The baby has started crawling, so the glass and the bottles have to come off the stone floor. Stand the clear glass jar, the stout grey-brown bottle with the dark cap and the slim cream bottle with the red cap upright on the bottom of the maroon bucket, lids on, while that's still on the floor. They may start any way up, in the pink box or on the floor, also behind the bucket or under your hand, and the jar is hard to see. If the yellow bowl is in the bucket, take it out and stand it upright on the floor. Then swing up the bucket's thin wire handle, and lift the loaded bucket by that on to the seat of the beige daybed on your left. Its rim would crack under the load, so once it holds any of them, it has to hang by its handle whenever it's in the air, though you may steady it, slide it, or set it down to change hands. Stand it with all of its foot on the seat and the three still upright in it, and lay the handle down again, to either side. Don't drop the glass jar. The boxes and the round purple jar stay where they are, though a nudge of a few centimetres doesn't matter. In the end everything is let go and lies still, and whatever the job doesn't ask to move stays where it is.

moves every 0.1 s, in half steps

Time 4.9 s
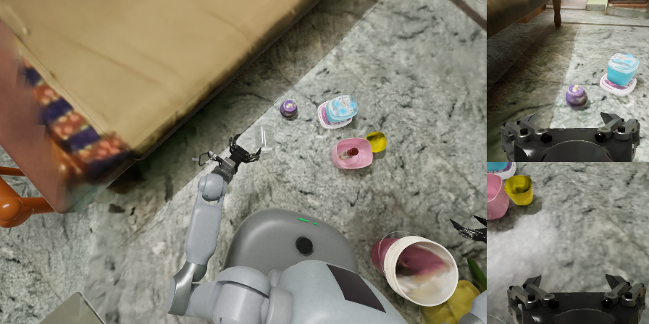C582 R720770227491584553599501516097e651707138 L506762309547555569582501443097e454711168

L501502502501504502500
L503504501502508506500
L506510504502522512500
Re517478477 L513516506504532518500
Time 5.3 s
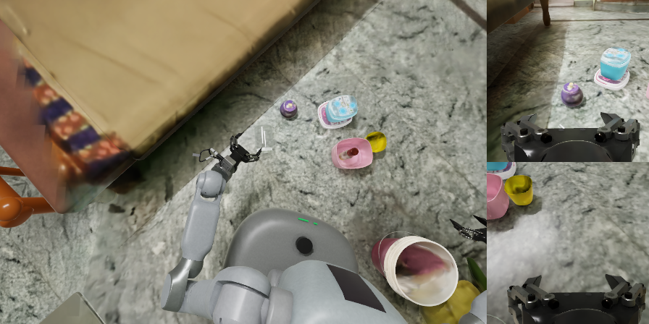C582 R720770228491584554599501516097e651707137 L507763309551557565575507434097e449709173

Re519474472 L506518511505534519500
R504502492 L510522505503536520500
R491490488499496498495 L507520508505534519500
R480480475497492497495 L509518507505534519500
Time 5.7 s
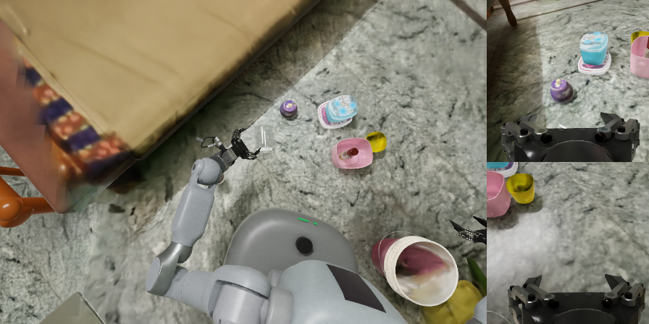C582 R719769225490585552598500518095e653704133 L509766311558562553554519418097e440704186

R472470464496486495490e513454431 L508522505503534520500
R468460459495482493492e518442421 L507518508505536519500
R467462450492480490488 L507520508505536519500
R462460456495482491492 L505522509505534519500
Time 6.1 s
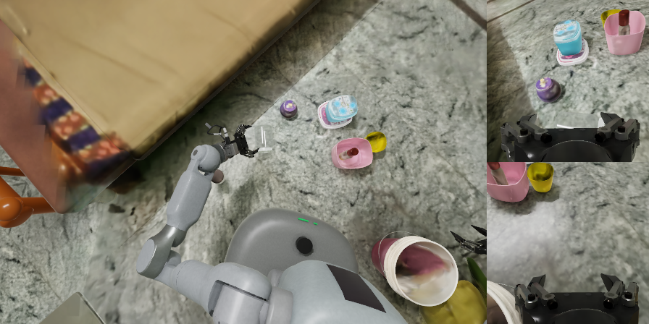C582 R713763215489588547596497529083e653696120 L511770312561569540528529408097e435700199

R461462459495482493489e507440431 L507520508505534519500
R459462460495482493492e511428432 L507520506503534520500
R460466455493480494490 L507518508503534520500
R456470457495480493493 L507518508505534519500
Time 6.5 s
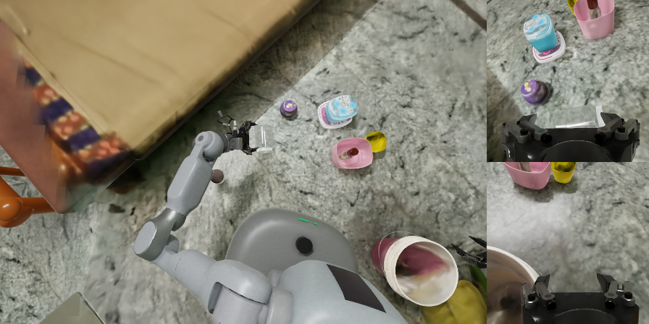C582 R706756205488590541591493541071e652687108 L513773314559576527500534406097e434697212

R454478455495480493491e492440445 L507520508505534519500
R447482456496480495494e492432443 L507520506505534519500
R449486455494480496492 L505518509505534519500
R449486459494482496495 L505518509505534519500
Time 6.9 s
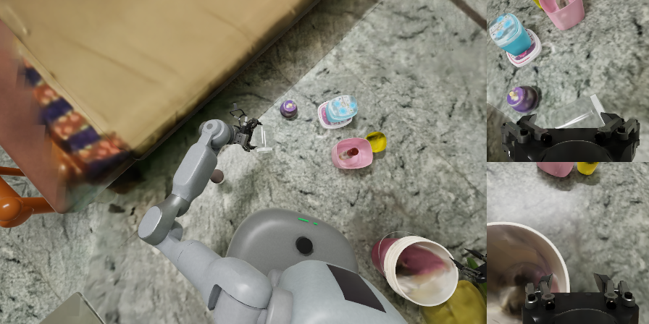C582 R698752193489593535584490553062e648677098 L514777315553583516471536411097e437696223

R445496454495482498494e481444454 L505516509505534519500
R443498455497482499500e480434452 L509518507503534520500
R444502453495482498495 L511518507505534519500
R442500458497482497500 L512518508505534519500
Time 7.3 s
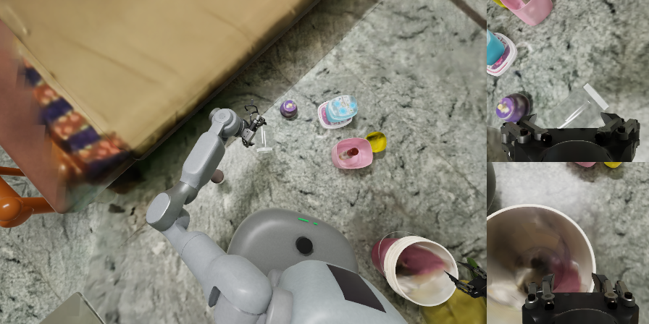C582 R690752181490595529576489564057e642669089 L516780317543590507445533423097e442696233

R439502456497482499495 L509518507503534520500
R438504455496482500500e473434463 L512516508504534518500
R438504455496484500495e476424464 L509518507504534518500
R438502455496482500500 L510520505505534519500
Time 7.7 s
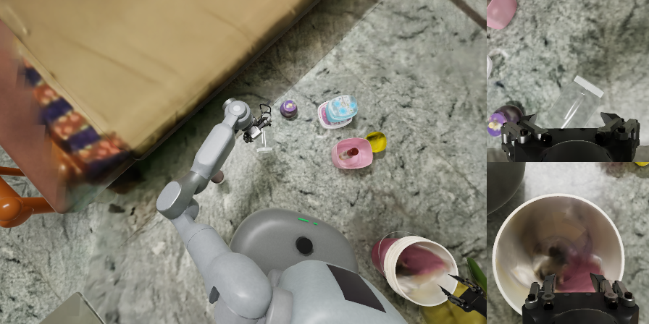C582 R682752169491597523567489574052e634660082 L517784319531595501423526441097e449696241

R439504456497482499495 L511518507505534519500e529486545
R438504459497484499500 L511516507503536520500e528480547
R435504458498484501495e459442477 L506516511505536519500
R435502458498484501500e460438479 L509518507505534519500
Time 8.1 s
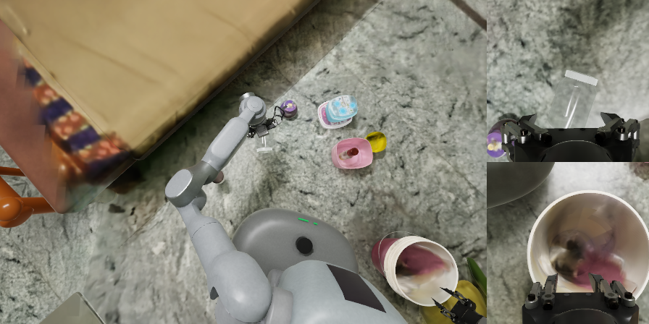C582 R674752158494598517556489582047e625652077 L519787320518598499408516464097e455694249

R454504479499492503500 L505512502502520512500
R455504487501492504500 L508508504502518510500e511478530
R454504481501490504500 L500512506502520512500e511470534
R451504478500492504500 L502510506502522512500
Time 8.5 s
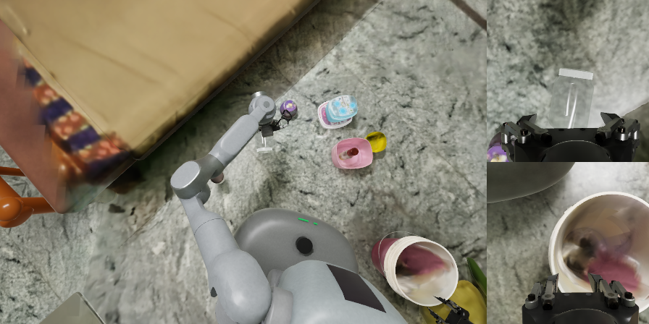C582 R669751150495599513549491586046e618647074 L520789321509600499403509478097e459691254

R463504497502496506500 L499508503501512508500
R465504502504496505494 L506506500502510506500
R465506498504496505494 L501506502503510508500e503478520
R463506497502496506500 L506506500502510506500e505472526
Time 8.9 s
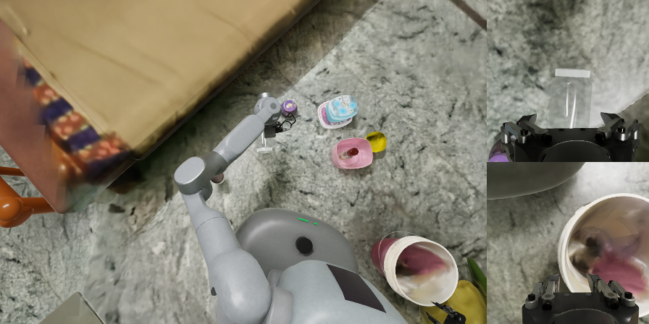C582 R667751147497599512546491588041e614645073 L522790321505600499401505486097e461689257

R467506502502496506500 L498502505502510506500
R466506506505496507500 L495504504500508506500
R466506506505498507500 L500504504501506504500
R467504504502498506500 L503504501501506504500e506482515
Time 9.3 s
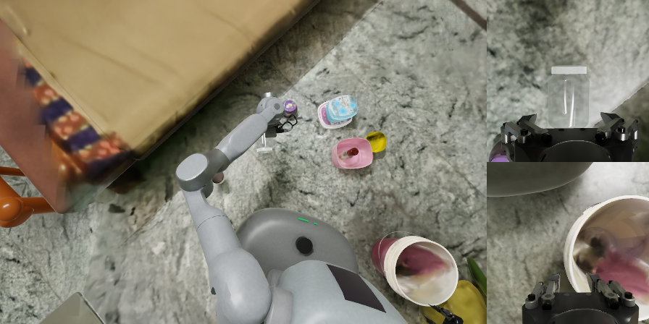C582 R665751144497599510543492590040e611643073 L521791322502600500400502491097e462687259

R468504506505498507500 L502504499501508504500e505476519
R469506509505500507500 L497500503501506504500
R474506512505502507500 L494500502
R476506515505500507500
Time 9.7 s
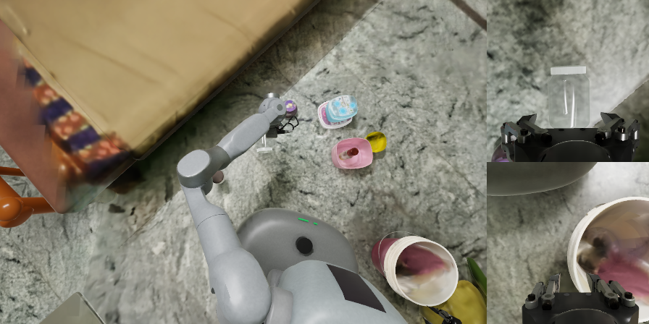C582 R664751143498599510542492590040e609643073 L522791322500600500400500495097e462684262

R476506515505500507500
R476504515505500509500
R477504517505502509500
R487504511
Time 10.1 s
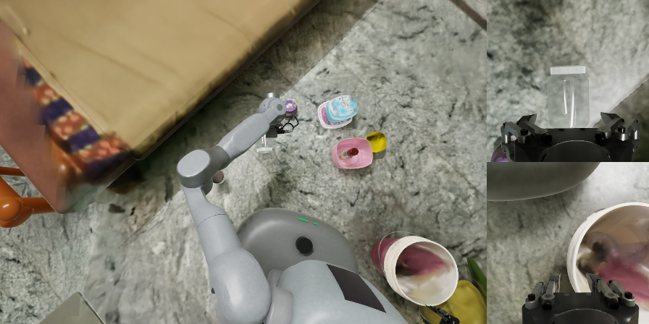C582 R662752144495599511543492590040e610642073 L521791322500600500400500495097e462684262

R491504505
R495502504
hold
hold
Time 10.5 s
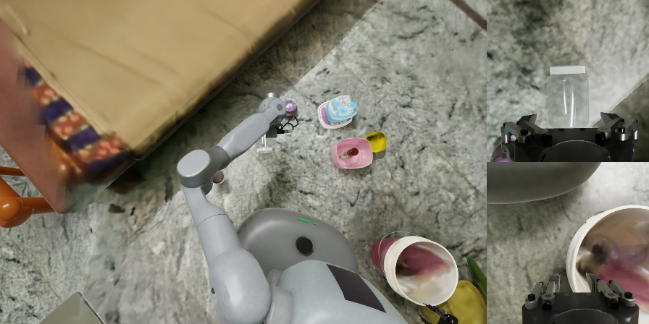C582 R661752145494599512543492590040e610642073 L521791322500600500400500495097e462684262

hold
hold
L500516500
L500530500
R501512502 L502554495
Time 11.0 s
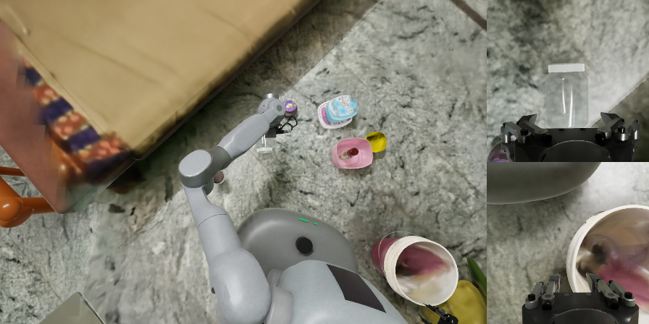C582 R661753145494599512543492590040e611642073 L521795323500600501400500495097e464685262

R501526504 L502570495498498501500
R501530504 L499572492e533510507
R502548506 L498572494500496500500e533508509
R505566507 L494570500
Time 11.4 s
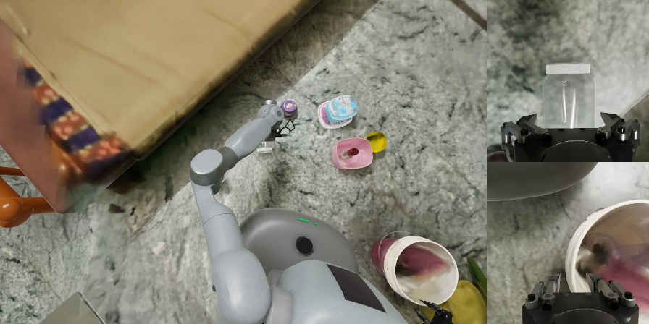C582 R662759146495599512543491590040e613645073 L521807322500600501400500493097e469687262

R500558506 L497558497
R500544504 L498548494
R501536504 L499542498
R501528502 L500534496e528502507
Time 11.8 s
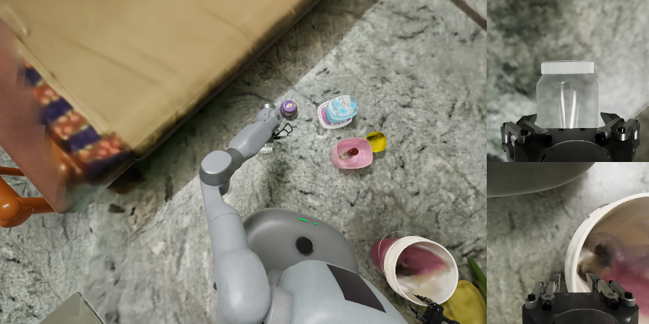C582 R662769147494599512543491590040e617651075 L520818322500600501400500493097e476691262

R501520502 L500524496e521496509
R503508501 L501508502
R503502501 L504502500
R503500501500498500460 L506502500499498498460
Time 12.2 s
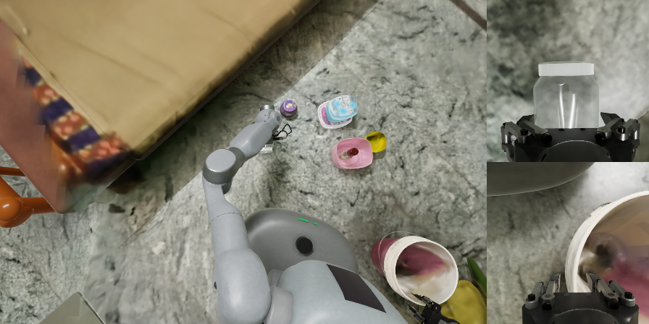C582 R662771147494599512543492590035e618652075 L520820322499600501400500493093e478690263

R501500502500498500460 L506502500499498498460
R501500502500500500471e491508499 L504502499500500500460
R500500500500500500491e491508499 L506500498500500500460
R497500499500500500493 L506500498500500500460
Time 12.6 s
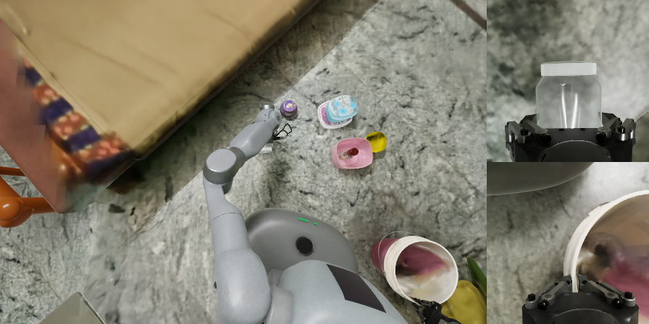C582 R662771147494599512543491590007e618653075 L520820322499600501400499492090e478690263

R499500498500500500493 L504500499
R499500498500500500493 L504500499
R497488499 L504480499
R499476498 L504458499
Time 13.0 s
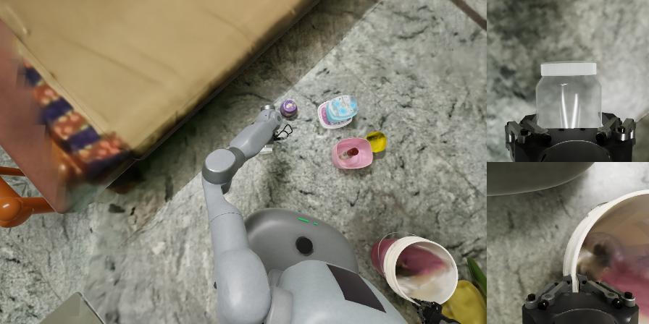C582 R662770147494599512543492590006e617652075 L520818321499600500400499492090e476689263

R500432500 L502416506
R504394505 L502384512
R511404513 L510400511
R513432512502498495494 L514430508
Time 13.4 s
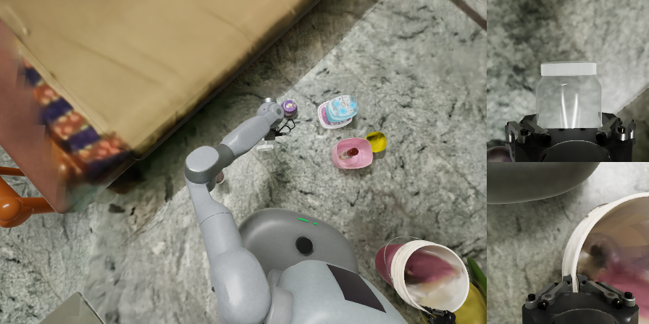C582 R661754146493599511543493590006e613645073 L520801322499600500400499492090e466683264

R507466506 L506466500e486474509
R505486509 L500484506e495480508
R503496508 L496494508
R503496508 L498496505
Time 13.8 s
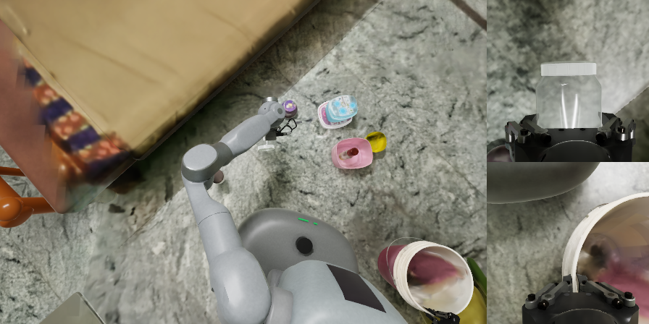C582 R662752146494599511543493590006e612643073 L521798321499600500400499492090e465680265

R503496508 L498496507
R503496508 L498496507
R502498506 L498496505
R502498506 L497498503
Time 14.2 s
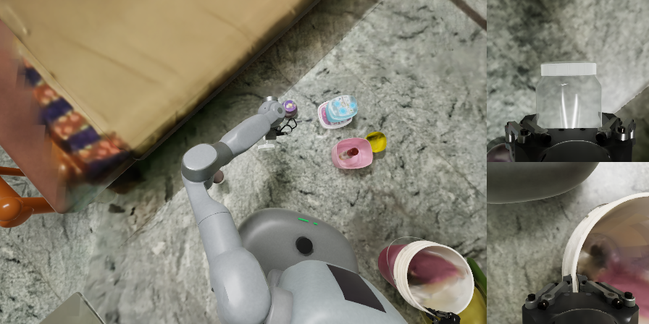C582 R662751147494599511543492590006e612643073 L521798322500600501400500492090e465680265

R501498504
hold
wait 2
R495496515502496499494
R489492528502490499494
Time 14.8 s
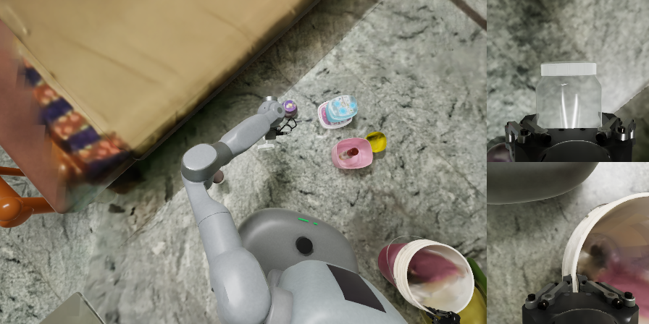C582 R661751148494599512541491591006e613643073 L520798322500600501400500492090e465680265

R482486549504482499494
R481484563504476499494
R479484563504476499494 Le501486508
R479482563504476499494 Le502484510
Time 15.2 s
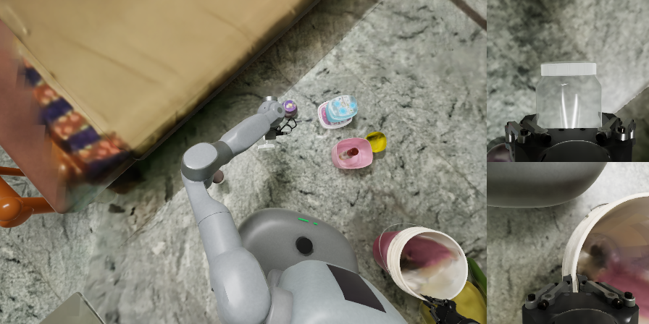C582 R657747160493599514527488595006e620645075 L520798322500600501400500492090e465679266

R479480565502476499494
R477480570502476499494
R485488546502484499494
R484486544502484499494e554488520
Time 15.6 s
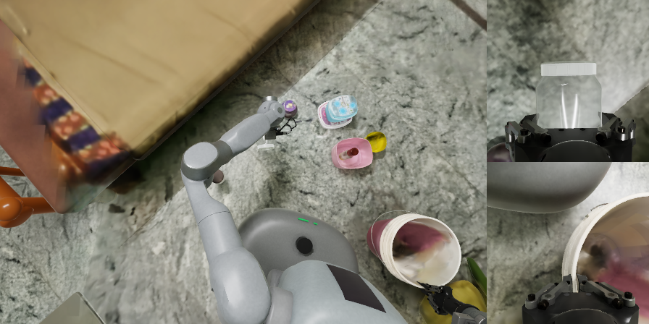C582 R654744171491599515515487598006e630646078 L520798322499600501400500492090e465678266

R482482554500480500494e573486530
R475478571502474499494 Le503484509
R485486546499482498494 Le504482511
R487486545499482498494
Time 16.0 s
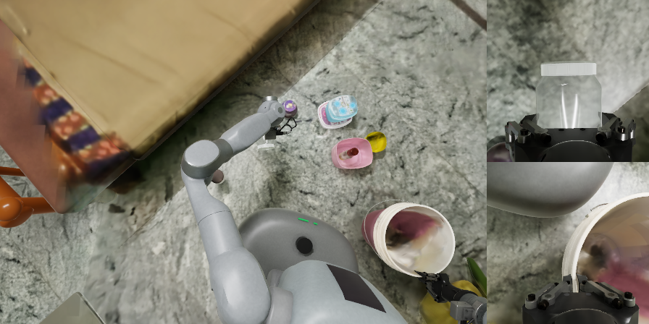C582 R650741181490598514502486599006e643645085 L520798322499600501400500492090e465676268

R482482554500480500494
R475476571502476499494e590488565
R485486546499484498494e565480548
R484486544499482498494
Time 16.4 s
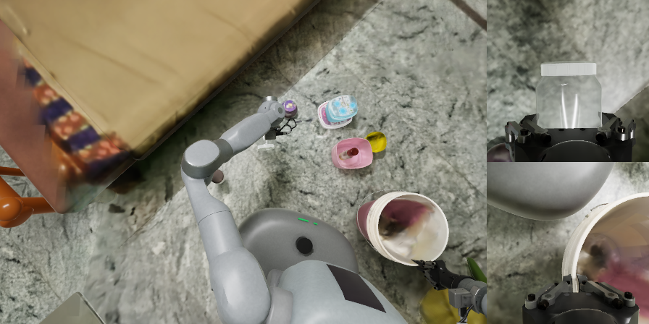C582 R646737192488598513489486598006e657644094 L520798322500600501400500492090e465676268

R480482554498478501494
R476478569500474500494 Le503484509
R490486547501484497494 Le503484509
R486488543499484498494
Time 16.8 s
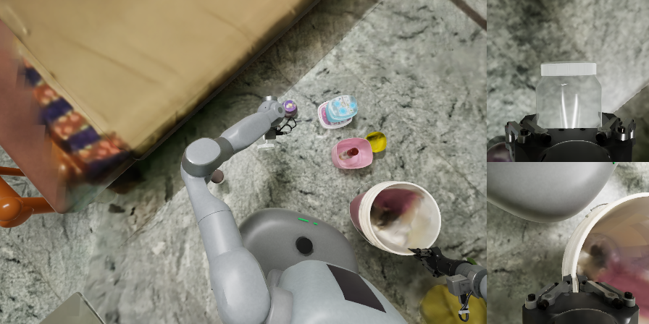C582 R642734201486598511477486596006e667644105 L520798322500600501400500492090e466674269

R479486553498480501494
R473480570502474499494
R486488543501484497494
R484494542499484498494
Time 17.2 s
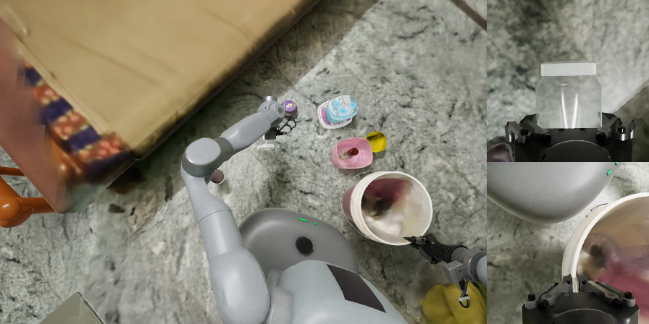C582 R637731212485598509463486592006e677643121 L520798322499600501400499492090e466674269

R475498554497480499494
R468496569499474498494 Le505486509
R482496543502484499494 Le505484509
R479500542502484499494
